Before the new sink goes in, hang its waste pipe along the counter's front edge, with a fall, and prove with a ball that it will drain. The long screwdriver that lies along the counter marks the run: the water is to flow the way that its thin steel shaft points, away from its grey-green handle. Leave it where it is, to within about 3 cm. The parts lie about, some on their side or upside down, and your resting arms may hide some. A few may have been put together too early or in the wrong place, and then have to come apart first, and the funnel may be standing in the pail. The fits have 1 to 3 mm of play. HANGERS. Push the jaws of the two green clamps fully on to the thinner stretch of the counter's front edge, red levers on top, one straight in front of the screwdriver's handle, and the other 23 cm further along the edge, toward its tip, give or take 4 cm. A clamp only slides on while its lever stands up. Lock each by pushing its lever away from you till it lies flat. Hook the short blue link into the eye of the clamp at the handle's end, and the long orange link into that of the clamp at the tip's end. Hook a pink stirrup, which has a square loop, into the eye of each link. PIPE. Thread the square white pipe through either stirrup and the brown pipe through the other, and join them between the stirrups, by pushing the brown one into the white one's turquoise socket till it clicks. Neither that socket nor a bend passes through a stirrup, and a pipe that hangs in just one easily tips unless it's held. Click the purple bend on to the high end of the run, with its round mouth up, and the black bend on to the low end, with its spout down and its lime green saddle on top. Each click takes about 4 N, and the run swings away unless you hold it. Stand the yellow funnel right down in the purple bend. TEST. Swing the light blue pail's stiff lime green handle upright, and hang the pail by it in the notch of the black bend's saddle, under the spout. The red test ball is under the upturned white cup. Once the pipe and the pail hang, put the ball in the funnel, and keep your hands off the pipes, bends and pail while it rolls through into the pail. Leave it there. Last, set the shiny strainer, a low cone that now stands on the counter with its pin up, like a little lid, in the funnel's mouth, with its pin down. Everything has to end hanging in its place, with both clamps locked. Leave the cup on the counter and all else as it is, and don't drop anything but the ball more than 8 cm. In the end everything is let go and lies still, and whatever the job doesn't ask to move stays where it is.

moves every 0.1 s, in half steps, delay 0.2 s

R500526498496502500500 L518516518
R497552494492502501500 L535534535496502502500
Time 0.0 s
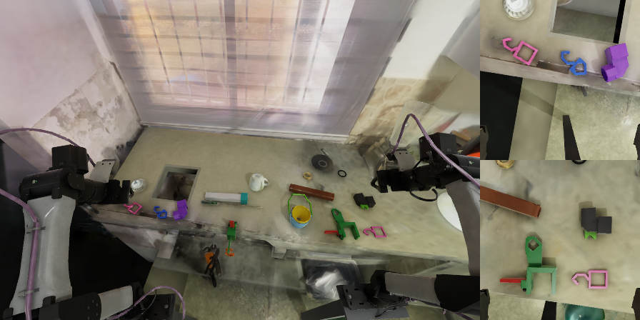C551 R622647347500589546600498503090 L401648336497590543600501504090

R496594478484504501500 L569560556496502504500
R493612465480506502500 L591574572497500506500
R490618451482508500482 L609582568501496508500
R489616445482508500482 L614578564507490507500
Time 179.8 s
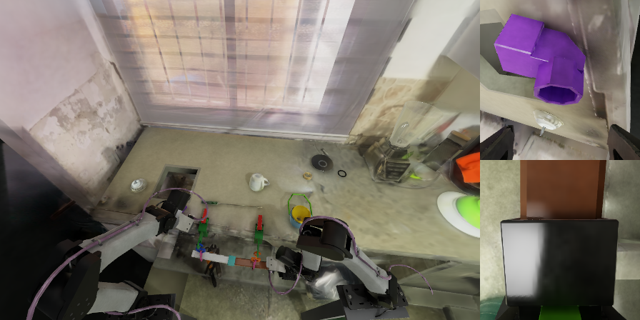C551 R543764309466592518509484598032 L424699347469579552462540417057

L500520478498450410505
L506514481500450408500
L511506487501450405500
L516496495503450405500
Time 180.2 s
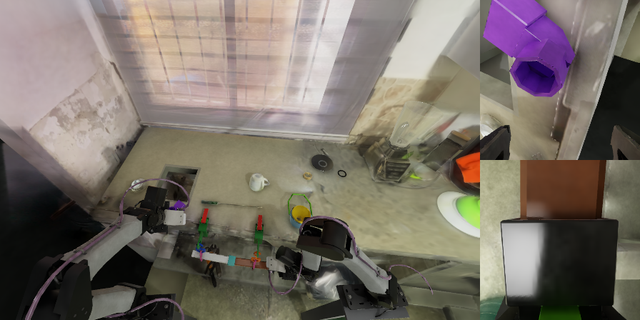C551 R543764309466592518509484598032 L419703342491589544511545411062

L518488498505450405500
L518478502508450407500
L517470507510450407500
L516464517512456413500
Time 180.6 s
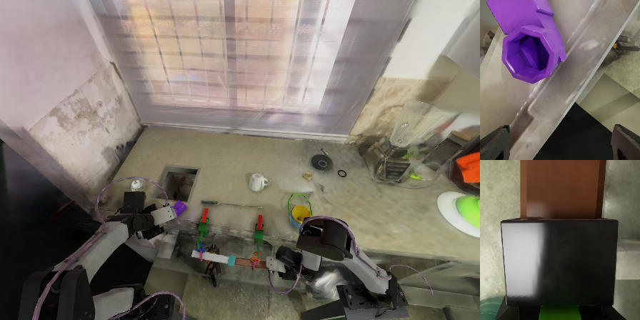C551 R543764309466592518509484598032 L418704339513589544548533419062

L514462523513462419500
L521472532514472434500
L524482540514482451500
L521488534509490467500
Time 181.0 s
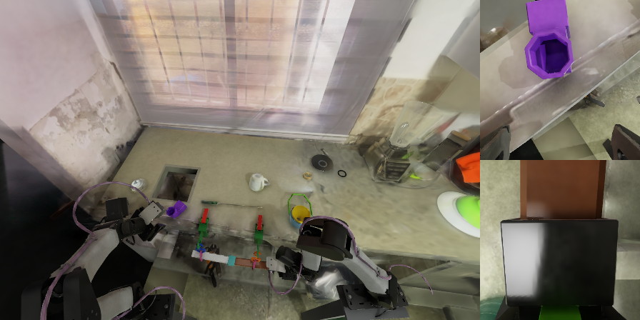C551 R543764309466592518509484598032 L418702339532579552576511436062

L512488527508494479500
L508484519509498487500
L507488515507500491500
L507490511505500491500
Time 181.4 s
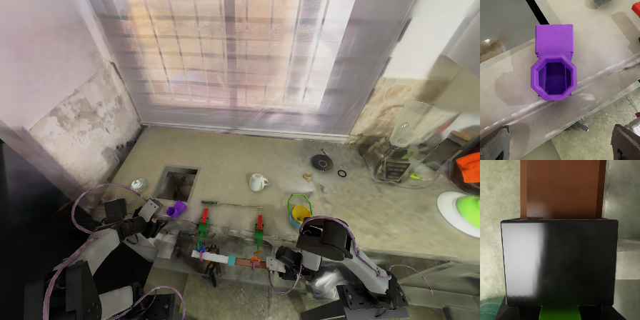C551 R543764309466592518509484598032 L420702342539573556581501442062

L505492510505502493500
L505494508504502496500
L502498504
hold
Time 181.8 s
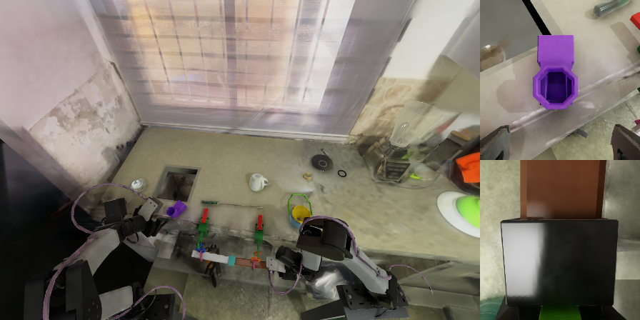C551 R543764309466592518509484598032 L421701343541570558581500442062

hold
hold
hold
L503514514496498504512
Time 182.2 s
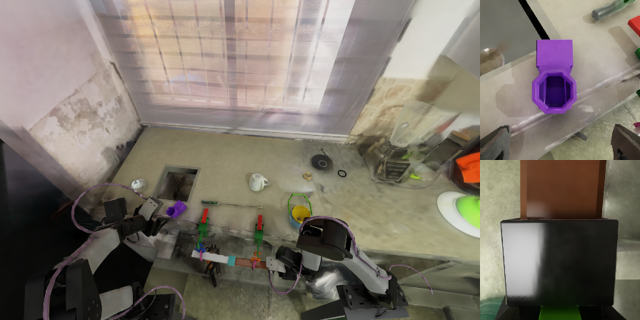C551 R543764309466592518509484598032 L421701343542569558581500441062

L511526527495498507512
L513538537493496511507
L510536545495494514500
L502524548501492514500
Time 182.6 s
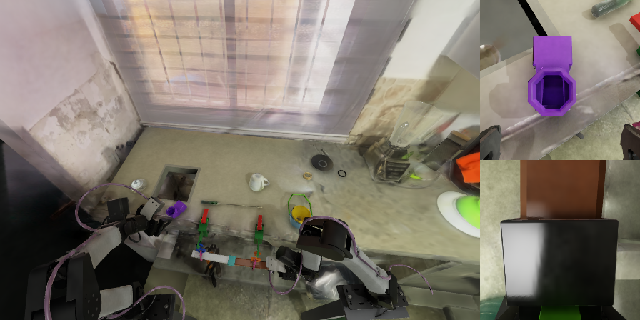C551 R543764309466592518509484598032 L423704344543571556581497441073

L496514549505492512500
L496508547509494511500
L498508544509494509500
L497500536509496509500
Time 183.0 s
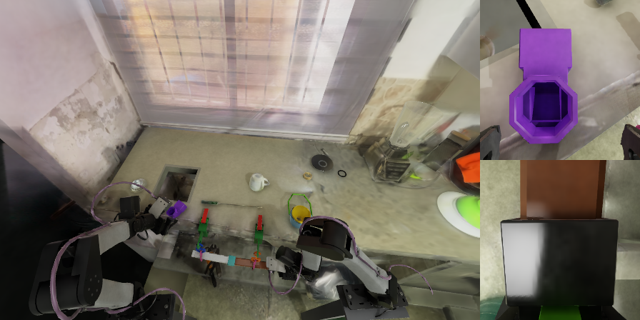C551 R543764309466592518509484598032 L425711348541574553581497441074

L495494529507496507500
L492488525507496507500
L492488521507496507500
L493492517505496508500
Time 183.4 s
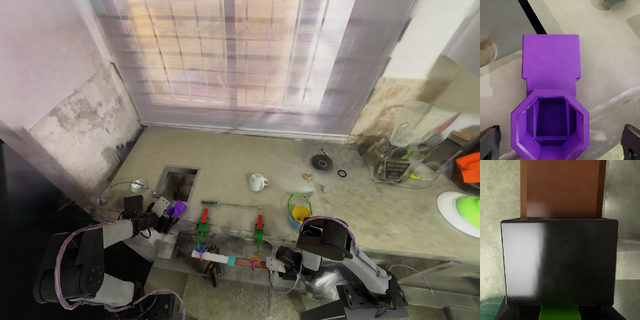C551 R543764309466592518509484598032 L426713350540574554581498442074

L493492515503496508500
L493492515503498506500
L495494511
hold
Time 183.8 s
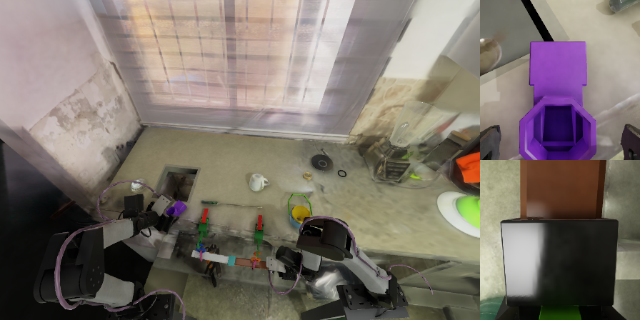C551 R543764309466592518509484598032 L425711352538574556582501443074

L500504496
L502504496
L502504496
L502504496
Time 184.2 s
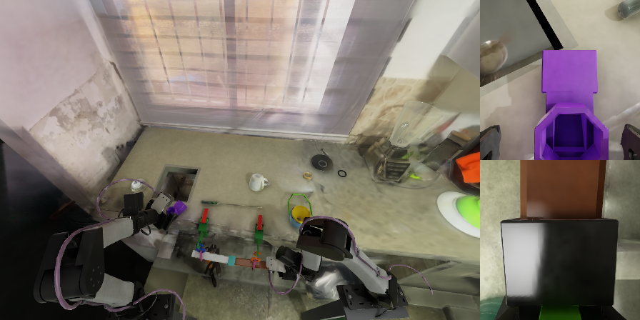C551 R543764309466592518509484598032 L425711353537574557582502443074

L502504496
L502504496
L502504496
L502504496
L502502496
L502502496
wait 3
L502500498500500500460
L502500498500500500460
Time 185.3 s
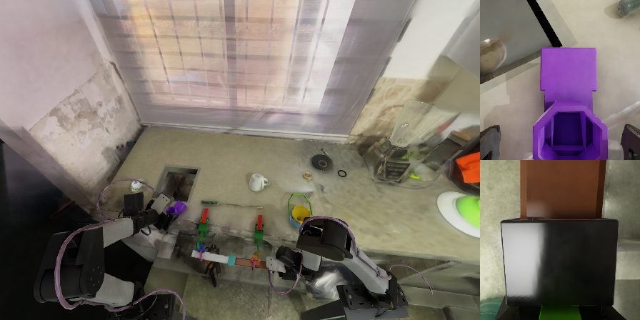C551 R543764309466592518509484598032 L425711353537574556582502443074

L502500498500500500473
L500500498500500500489
L500500498500500500489
L500500498500500500489
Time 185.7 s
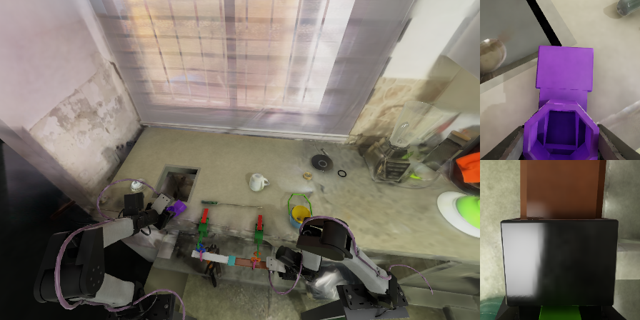C551 R543764309466592518509484598032 L425711353537574556582502443040

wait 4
L500476498
L500452498
L509416489502512504490
L517388488509524507490
L527408445503550516490
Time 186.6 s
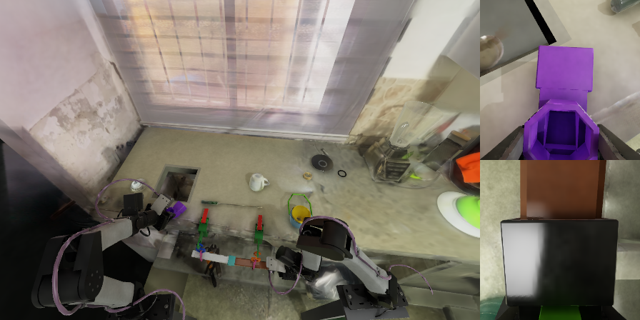C551 R543764309466592518509484598032 L425709351537575554582500443040

L539448396492572519490
L537512352476586518490
L529550335467594517490
L513586360473598512490
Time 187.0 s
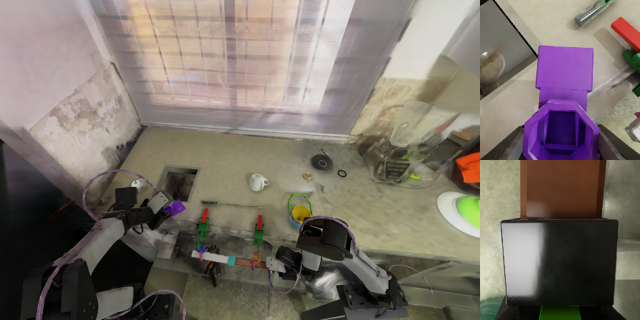C551 R543764309466592518509484598032 L429698340543579543564508423040

L498616390481598508490
L490644431494590505490
L485646467512580503490
L484628503526562502490
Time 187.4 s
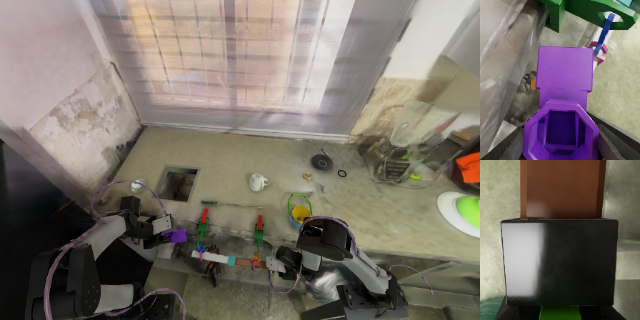C551 R543764309466592518509484598032 L429712323549586512528497404040

L480612528532546503490
L483590534530528503490
L487576529522516504490
L490564519514508503490
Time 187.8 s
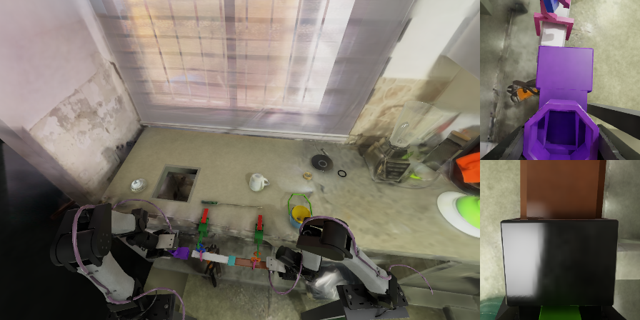C551 R543764309466592518509484598032 L428733318552586499499500400040

L491556515510504501490
L493538509506502501490
L493520507
L494508505
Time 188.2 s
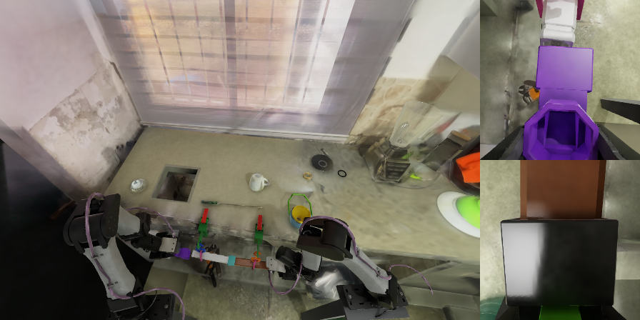C551 R543764309466592518509484598032 L427743321551586503493507400040

L494504499
L495504494
L495504492
L497504492
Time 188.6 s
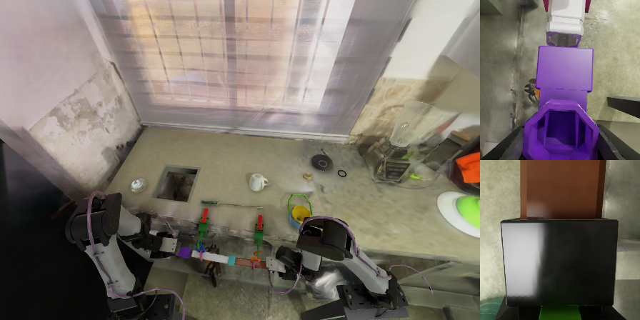C551 R543764309466592518509484598032 L427745322550586505493510401040

L499504494
L500502496
hold
hold
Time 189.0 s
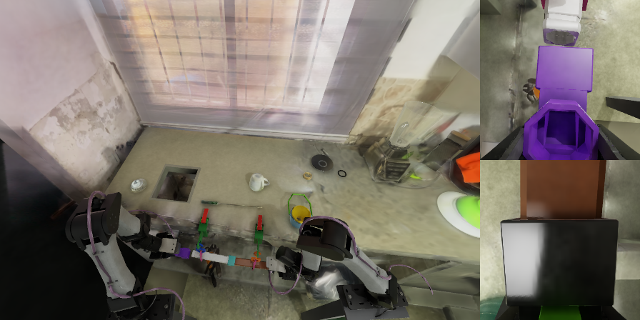C551 R543764309466592518509484598032 L427745322551586504493509401040

hold
hold
hold
hold
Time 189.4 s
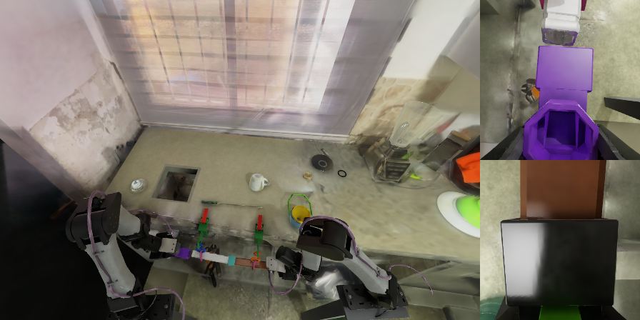C551 R543764309466592518509484598032 L427745322551586504493508401040

hold
L504500504504502500490
L507498507508504499490
L511498509512506499490
L513498513516508499490
L519498508514506499490
L523498508510504497490
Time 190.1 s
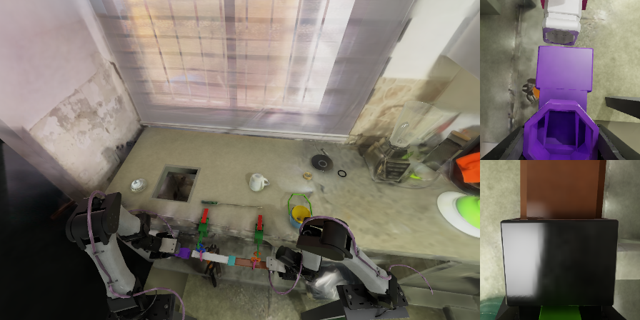C551 R543764309466592518509484598032 L427745322550586505492510401040

L521496508508504497490
L515494509508502497490
L511494509506500497490
L511494507506498495490
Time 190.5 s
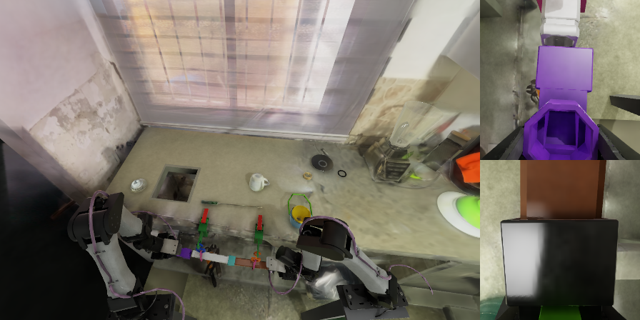C551 R543764309466592518509484598032 L428746322550586505490512401040

L511494507506498495490
L511494507506500495490
L511492505506500495490
L509492507
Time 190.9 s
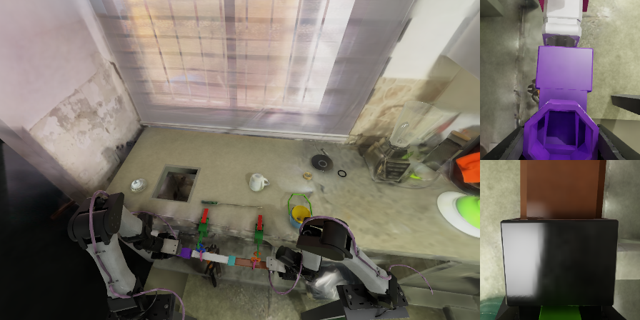C551 R543764309466592518509484598032 L428746322550586506490513401040

L507494505
L503494508
L501496506
L500496502
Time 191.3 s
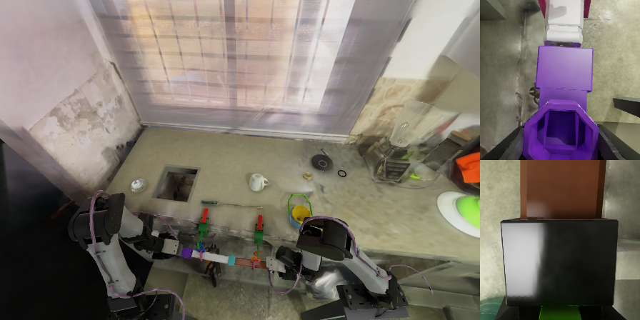C551 R543764309466592518509484598032 L429745323552585508490515402040

hold
hold
hold
hold
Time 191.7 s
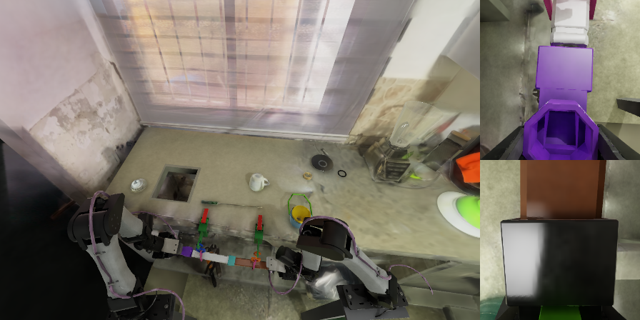C551 R543764309466592518509484598032 L429745323552585508490516402040

L502502496
L501500494
L503500494
L504500496
L506500499
L506500501
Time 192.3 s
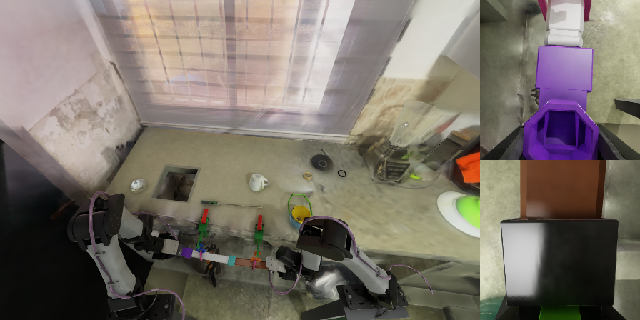C551 R543764309466592518509484598032 L430745322552585507490515402040

L508500503
L510502501
L512502499
L512502497
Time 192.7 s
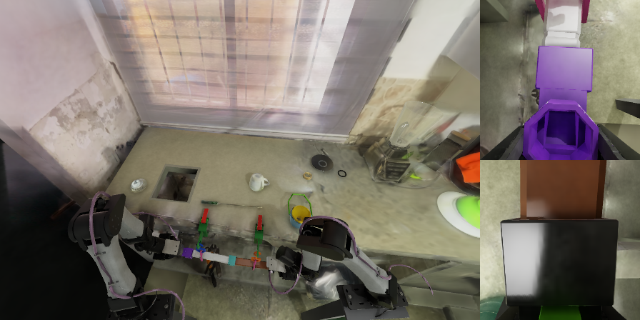C551 R543764309466592518509484598032 L431745322552585508490516402040

R496498500 L510502495
R494498501 L508502495
R494498501 L506502495
R494498501 L506502495
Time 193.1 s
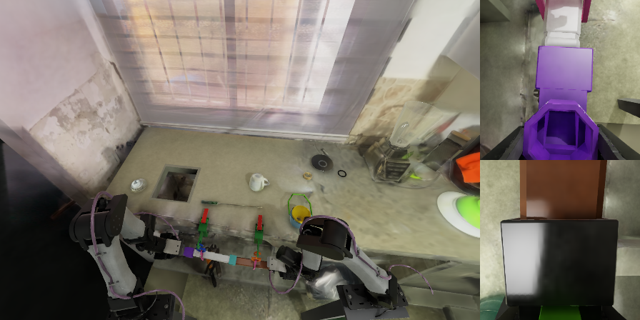C551 R544764309467593518510484598032 L431745323551585509490516402040

R494498501 L506500495
R494498501 L506500495
R494498501 L506500495
R494498501 L504500496
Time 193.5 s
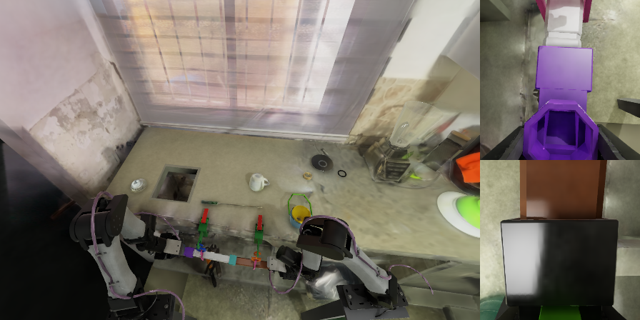C551 R544764309467593518510484598032 L432745323551586509491516402040

R494498501 L504500496
R494498501 L504500496
R494498501 L504500496
R494498501 L502500496
R492498501 L502500496
R494498501 L502500496
R494498503 L502500496
R494498503 L502500496
R494498503 L502500496
R494498503 L502500496
R494498503 L502500496
R494498503 L502500496
R494498503 L502500496
R494498503 L502500496
R494498503 L502500496
R494498503 L502500496
R494498503 L502500496
R494498501 L498500496498498500490
R494498501 L494498499498496500490
R496498502 L490498499498494500490
R496498502 L486498499500492500490
L488498501500494500490
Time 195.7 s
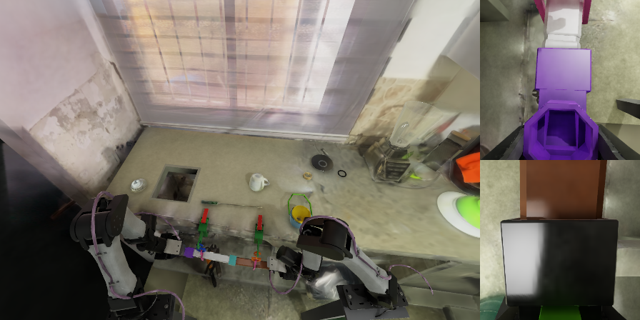C551 R544764309466592518509484598032 L432745322551586509491515402039

L490496505
L493496509
L495496509
L495496511
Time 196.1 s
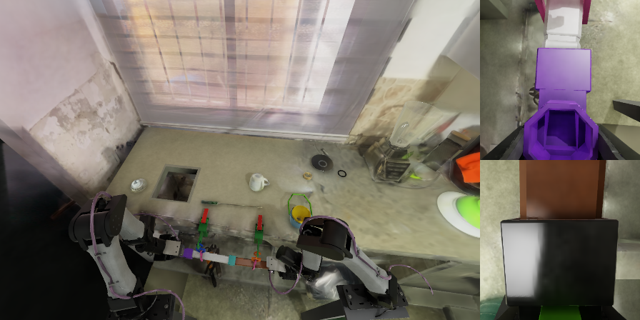C551 R543764310465592519509483598032 L431745321551586508493514401039

L495496509
L495496509
L495496509
R504502498 L497496508
R506502497 L497498508
R506502497 L499498508
R506502497 L499498508
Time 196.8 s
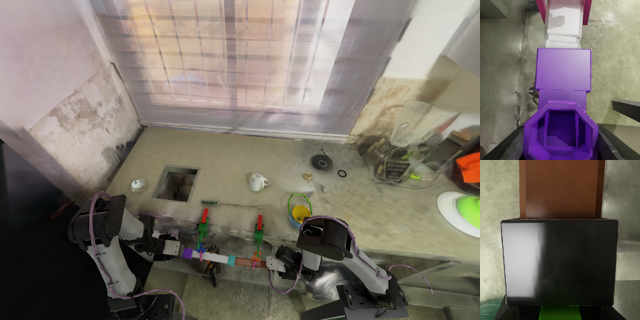C551 R542763310465592519509483598032 L431745321551586508494514401039

R506502497 L499498508
R506502497 L497500508
R506502497 L499500506
R506502497 L499500506
R506502497 L501500506
R506502497 L498500504
R506502497 L498500504
R506502497 L498500504
R506502497
R506502497
R506502497
R506502497
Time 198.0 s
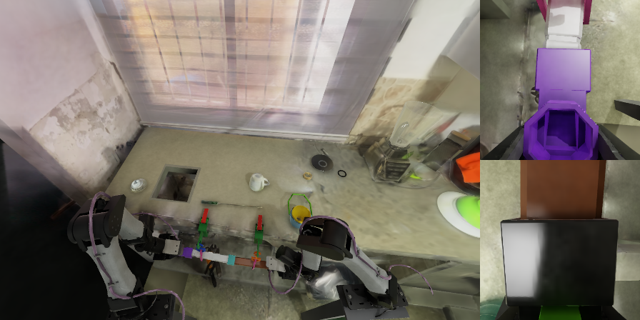C551 R542763310465592519509483598032 L431745322551585509493515401039

R506502497
R506502497 L496500502
R506502497 L494500505502496500490
R506502497 L496500502
R506502499 L496500500
R506502497
R506502497
R506502497
R504502500
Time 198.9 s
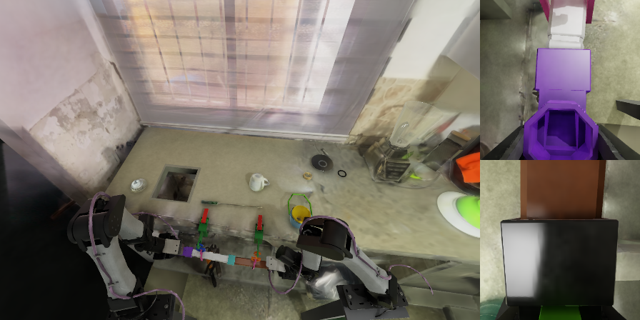C551 R542763310465592519509483598032 L430745323551585510493516401039

L498502498
hold
hold
hold
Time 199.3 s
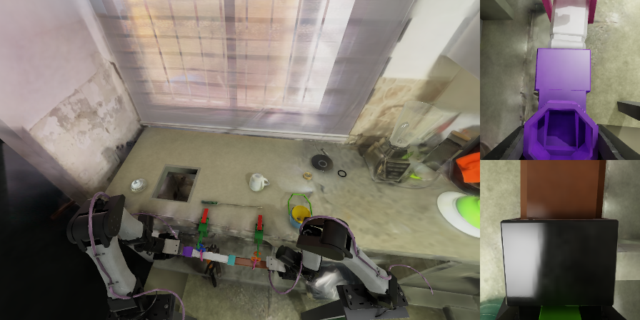C551 R543764310465592519509484598032 L430744323552585511494516402039

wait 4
L498500498
L500498496
L502500496500502502490
L502500498500504502490
L504502500
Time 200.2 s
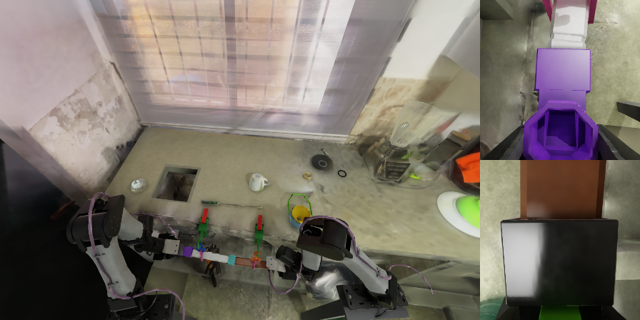C551 R543764310465592519509484598032 L431744322552585511495516401039

L506502501500506502490
L508502501500506502490
L510502501500508502490
L510504503500508502490
R496498502 L510504503500508502490
